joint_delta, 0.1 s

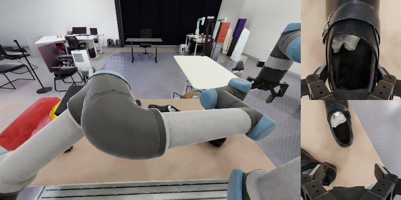R joints -211 -99 112 -102 -90 -1, 425 -503 253, 0 0 -100, -50 -87 0, 85. L joints -252 -33 44 -101 -90 -105, 383 -353 65, -1 1 -100, 54 -84 -1, 72. Camera -21 10 573, 81 -3 -59, -3 -100 1

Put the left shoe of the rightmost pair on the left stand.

L508425554478525588460
